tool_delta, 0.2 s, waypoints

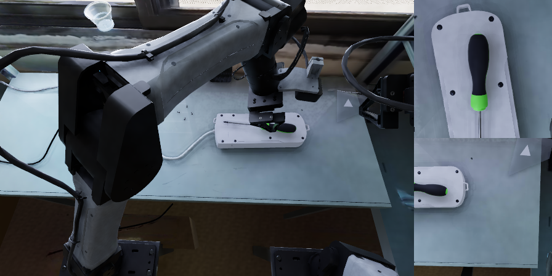R 293 291 181, 0 91 42, 100 0 -1, 98. L 141 424 267, 39 92 -8, -15 -2 -99, 98. Camera 554, -2 91 42, 100 2 0

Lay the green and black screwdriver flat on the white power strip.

R500501501500500499500 L505500492501502500501
